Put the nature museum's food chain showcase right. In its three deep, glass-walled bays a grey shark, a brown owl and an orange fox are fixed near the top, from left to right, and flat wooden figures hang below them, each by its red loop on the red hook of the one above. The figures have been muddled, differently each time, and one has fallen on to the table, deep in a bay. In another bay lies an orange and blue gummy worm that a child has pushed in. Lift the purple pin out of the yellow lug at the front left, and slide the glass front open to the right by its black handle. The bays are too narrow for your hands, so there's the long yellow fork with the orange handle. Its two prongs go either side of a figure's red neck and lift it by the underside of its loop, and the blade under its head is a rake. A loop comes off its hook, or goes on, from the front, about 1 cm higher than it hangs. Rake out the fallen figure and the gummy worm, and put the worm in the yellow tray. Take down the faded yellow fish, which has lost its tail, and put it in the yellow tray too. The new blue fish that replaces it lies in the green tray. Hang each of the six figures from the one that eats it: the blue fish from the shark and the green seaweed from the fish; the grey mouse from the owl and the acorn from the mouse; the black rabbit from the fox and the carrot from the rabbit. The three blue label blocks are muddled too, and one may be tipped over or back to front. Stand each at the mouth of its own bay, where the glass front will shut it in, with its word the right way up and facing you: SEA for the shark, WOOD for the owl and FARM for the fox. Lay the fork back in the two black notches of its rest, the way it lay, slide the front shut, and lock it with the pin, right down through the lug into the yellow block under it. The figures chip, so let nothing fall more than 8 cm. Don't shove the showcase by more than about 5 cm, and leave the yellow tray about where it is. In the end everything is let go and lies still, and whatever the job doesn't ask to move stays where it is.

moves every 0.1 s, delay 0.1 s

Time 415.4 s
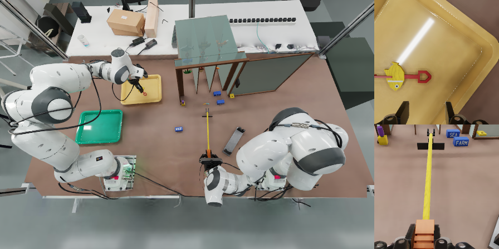C572 R531748281503560580600497499022e588612272 L403740395500600500565500424046e370610300

R503466497502500504490
R508473500501499504490
R509480500500499504490
R507485500499499504490
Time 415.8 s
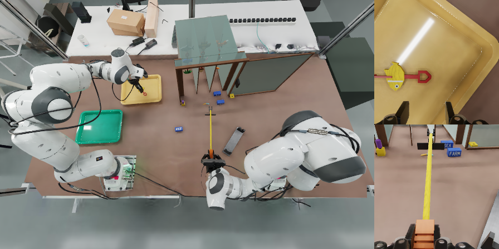C572 R535739280504557582600496498022e595607266 L403740395500600500565500424046e370610300

R503488499499499504490
R499490499498499504490
R497491498498499504490
R495491497497499505490
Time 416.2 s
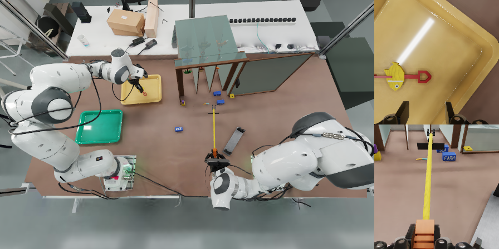C572 R540737281504556583600496498022e599604264 L403740395500600500565500424046e370610300

R490492497497498505490e515492488
R486492496498497504490
R484493496498497504490
R484494495498498504490
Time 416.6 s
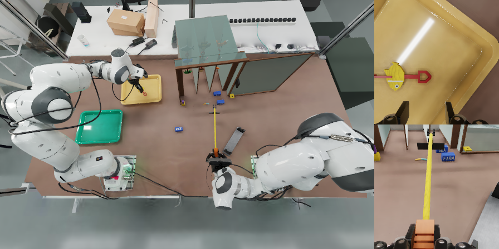C572 R541737282503556583600496499022e602603262 L403740395500600500565500424046e370610300

R484495495498498504490
R485495495498499504490
R485495495498499504490
R485495495498499504490
R486495496498499504490
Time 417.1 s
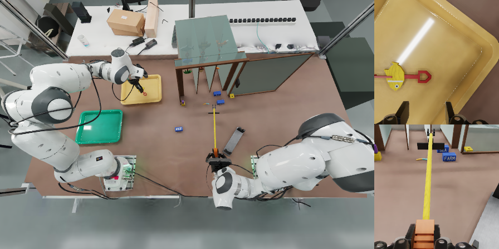C572 R540737281502557582600497499022e602603262 L403740395500600500565500424046e370610300

R488495497499499503490
R492497498
R496499499
R499502500
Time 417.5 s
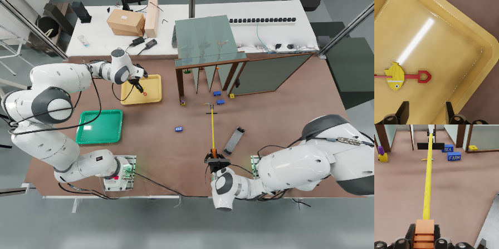C572 R537735280499558582600500500022e603602260 L403740395500600500565500424046e370610300

R500503500
R500503500
R500503500
R500503499
R499503504499499500490
R497504509498497500490
R499504522497495500490
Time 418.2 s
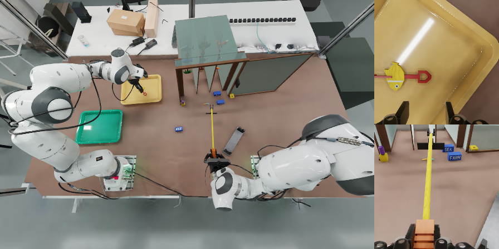C572 R536735280499558581600500501022e604602261 L403740395500600500565500424046e370610300

R502503535497494500490
R506501548497492501490
R510499554498492501490
R513497552498491501490
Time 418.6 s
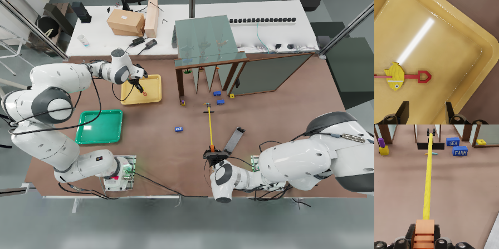C572 R535738288497564577600499504022e606601262 L403740395500600500565500424046e370610300

R514496551499491501490
R514497549498491501490
R513498547498492501490
R510504544499494500490
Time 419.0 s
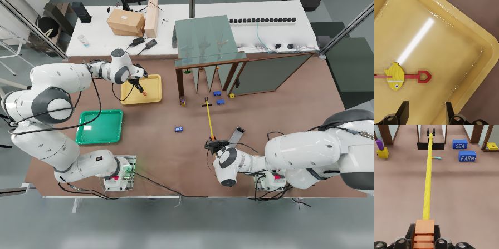C572 R537739304492567574599500511022e612599262 L403740395500600500565500424046e370610300

R507509541500496500490
R503516538
R501522535
R499523523
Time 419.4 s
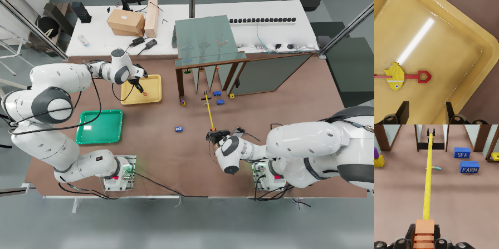C572 R539739317490566574599499515022e614599265 L403740395500600500565500424046e370610300

R495526520
R492526517497500502490
R491525516498500503490
R493525514498500503490
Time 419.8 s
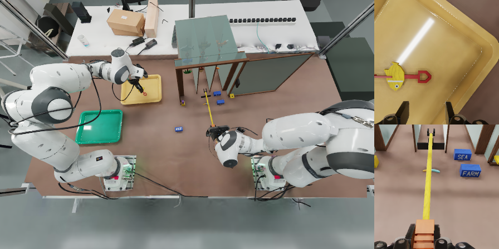C572 R539743325490567574599498516022e611601272 L403740395500600500565500424046e370610300

R494525510498501503490
R495523507
R495521505
R496519505
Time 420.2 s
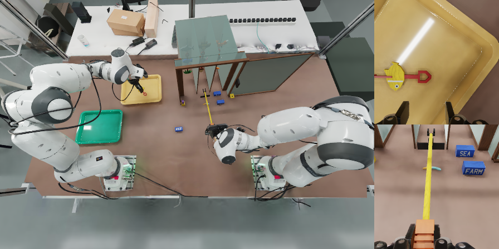C572 R538747327490568573599498515022e608603276 L403740395500600500565500424046e370610300

R496519506
R497518506
R499516504
R500514501
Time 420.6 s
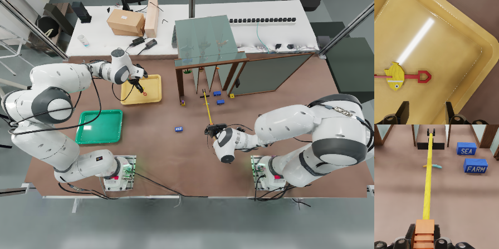C572 R538749328490568573599498515022e606604278 L403740395500600500565500424046e370610300

R500511500
R499510500
R499509501
R499509501
R499509501
R499509501
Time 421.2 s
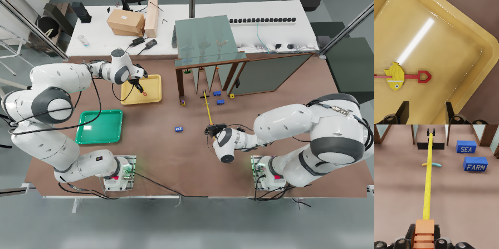C572 R538750328490568573599499515022e605605280 L403740395500600500565500424046e370610300

R500509500
R500507499
R499503499
R497500499
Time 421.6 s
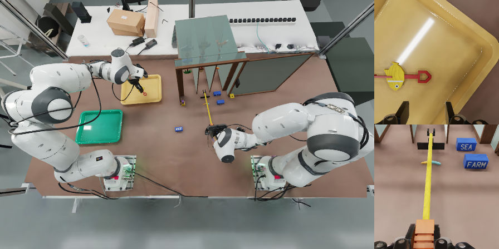C572 R539753328489568573599500514022e604606281 L403740395500600500565500424046e370610300

R497498500
R498497500
hold
hold
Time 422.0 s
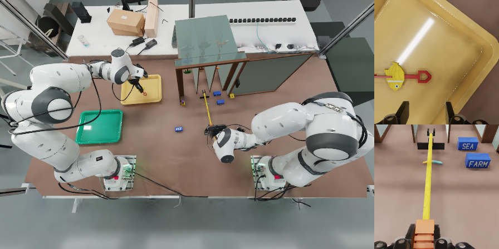C572 R538753328489568573599501515022e604606282 L403740395500600500565500424046e370610300

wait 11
R501501499
R501503498
R503505494
R504508491
R507508486500501499490
R508508483
R509508478
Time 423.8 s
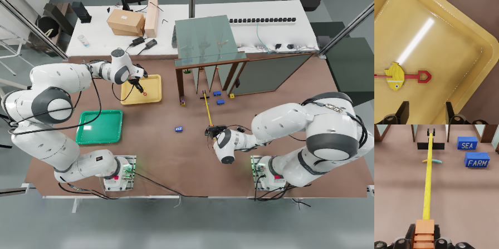C572 R539753327489567573599500515022e604606281 L403740395500600500565500424046e370610300

R511508474
R510507468499503500490
R508506463499504500490
R501504459499506499490
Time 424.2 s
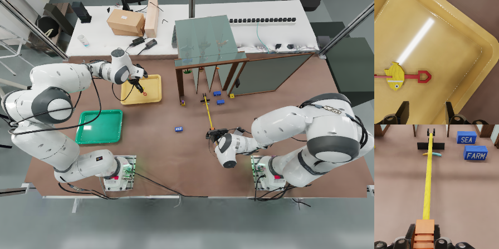C572 R540755320488568573599501516022e603606280 L403740395500600500565500424046e370610300

R495503456499507499490
R491504456499507499490
R487505456499507500490
R485508458498507499490
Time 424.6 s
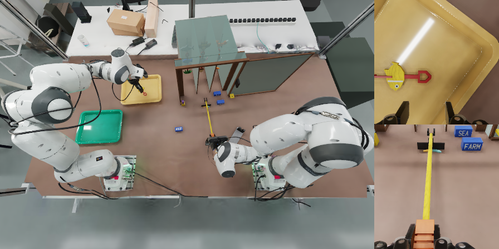C572 R539754309490567573599501512022e601606276 L403740395500600500565500424046e370610300

R485510458497508499490
R485512458497508499490
R485513457497508498490
R485513456497508498490
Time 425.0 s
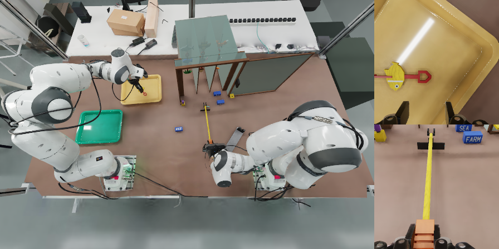C572 R534753297492567574600502509022e597607274 L403740395500600500565500424046e370610300

R485513455497508498490
R486513455497508498490
R487512456497508498490
R489497466498507498490
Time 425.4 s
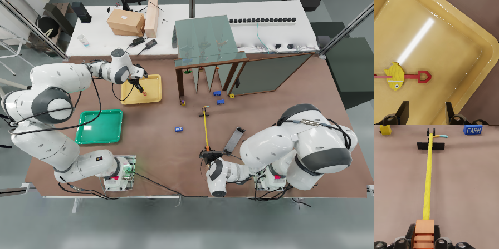C572 R528754285495568573600502504022e591611273 L403740395500600500565500424046e370610300

R490481477499506497490
R497466486500504497490
R504456491501502497490
R516459497501501497490
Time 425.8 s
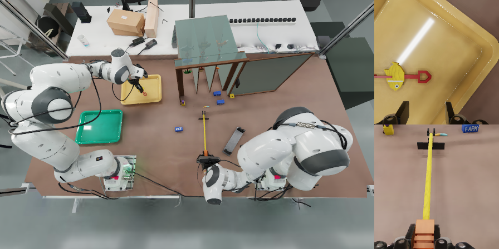C572 R525748279498568573600502501022e592610271 L403740395500600500565500424046e370610300

R524465501
R531475503
R531484502
R527489501
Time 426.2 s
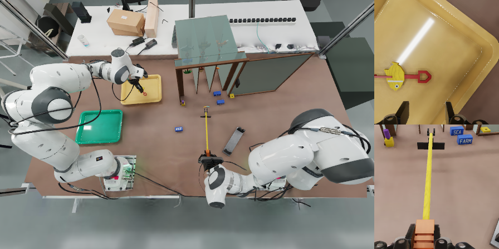C572 R530740279498566575600502500022e599605266 L403740395500600500565500424046e370610300

R522491500498501498490
R518492499498501498490
R516492498497500498490
R515493498497500498490
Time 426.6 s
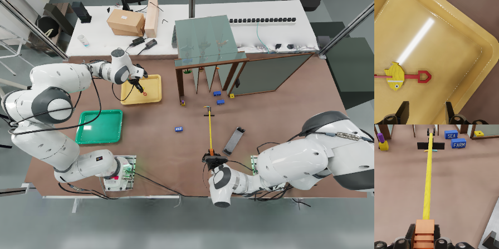C572 R534738280499566576600502500022e604602263 L403740395500600500565500424046e370610300

R512493498498500498490
R508494499
R504495498
R502497497497500498490
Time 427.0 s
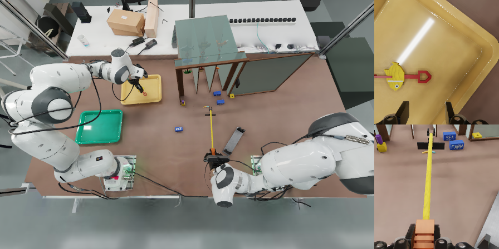C572 R536737281499565576600502500022e607601261 L403740395500600500565500424046e370610300

R502497497497500498490
R502497496497500499490
R502497496497500499490
R502497496497500499490
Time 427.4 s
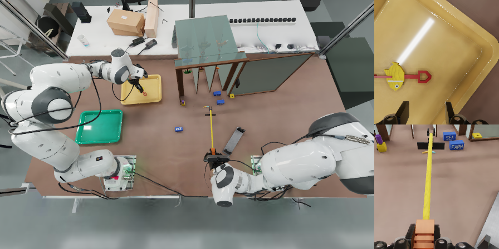C572 R536737281499565576600501501022e607601261 L403740395500600500565500424046e370610300

R503497496497500499490
R503496498
R503496499
R503498500
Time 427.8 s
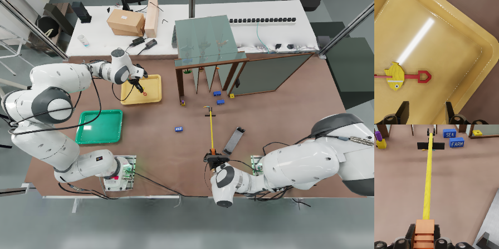C572 R536736280499567574600501501022e609600260 L403740395500600500565500424046e370610300

hold
hold
R500502499
R499502499
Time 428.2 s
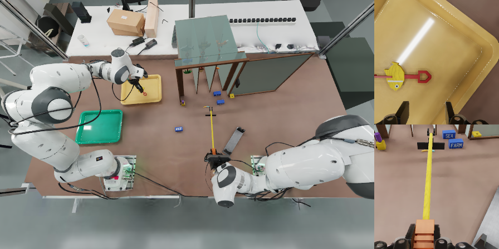C572 R537736281499567574600501501022e610600259 L403740395500600500565500424046e370610300

R499501499
R499501499
R498502505500499499490
R498502512500497499490
R503503526500494500490
R507503539500492500490
R508501539502492501490
